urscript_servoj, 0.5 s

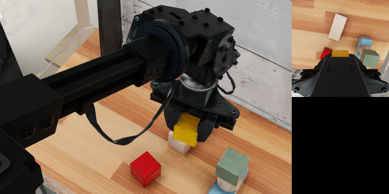R joints -9 7 21 2 65 -18, 292 -53 112, -1 1 -100, 12 -99 -1, 28. Camera 16 -159 609, 47 28 -83, 52 -86 0
servoj([-0.1632, 0.1229, 0.3588, 0.0334, 1.1274, -0.3178])
rq_move(126)

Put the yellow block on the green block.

servoj([-0.3159, 0.1261, 0.2937, 0.0222, 1.1900, -0.3473])
rq_move(255)
